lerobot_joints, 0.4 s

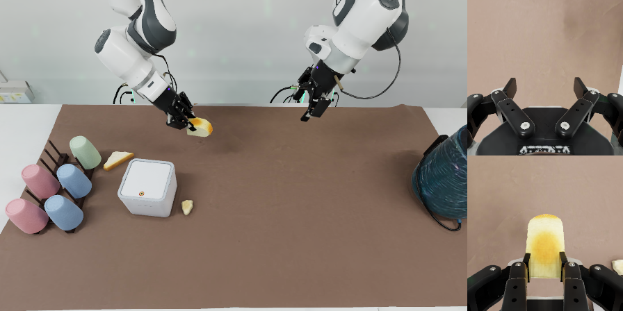R joints 16 -21 2 -143 48 133 -91, 429 -150 200, 10 61 -79, 99 -17 -1, 31. L joints -26 -18 3 -123 -19 113 71, 451 172 286, 3 -34 -94, -100 -9 0, 87. Camera 1057 -55 879, -59 4 -80, 2 100 3
{"right_j1.pos": 15.7, "right_j2.pos": -20.5, "right_j3.pos": 2.2, "right_j4.pos": -143.3, "right_j5.pos": 48.1, "right_j6.pos": 132.6, "right_j7.pos": -91.2, "right_grip.pos": 36, "left_j1.pos": -26.2, "left_j2.pos": -18.0, "left_j3.pos": 2.6, "left_j4.pos": -123.0, "left_j5.pos": -19.4, "left_j6.pos": 113.3, "left_j7.pos": 70.9, "left_grip.pos": 99}

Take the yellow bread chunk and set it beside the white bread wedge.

{"right_j1.pos": 11.5, "right_j2.pos": -30.1, "right_j3.pos": -0.8, "right_j4.pos": -150.9, "right_j5.pos": 45.9, "right_j6.pos": 130.4, "right_j7.pos": -90.9, "right_grip.pos": 0, "left_j1.pos": -26.0, "left_j2.pos": -18.0, "left_j3.pos": 2.6, "left_j4.pos": -122.4, "left_j5.pos": -18.8, "left_j6.pos": 112.4, "left_j7.pos": 71.2, "left_grip.pos": 100}
